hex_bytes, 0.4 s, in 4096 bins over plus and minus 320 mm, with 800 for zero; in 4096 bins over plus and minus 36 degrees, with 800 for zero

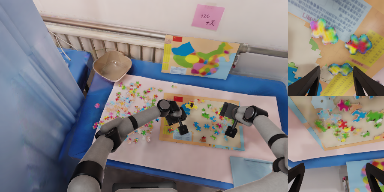R 439 944 424, 18 90 39, -91 0 42, 89. L 162 1072 436, 2 100 -1, -93 1 -35, 48. Camera 1101, 0 87 49, 100 0 0

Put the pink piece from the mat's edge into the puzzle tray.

8008008008008008000007D383C7148057E57EC75D
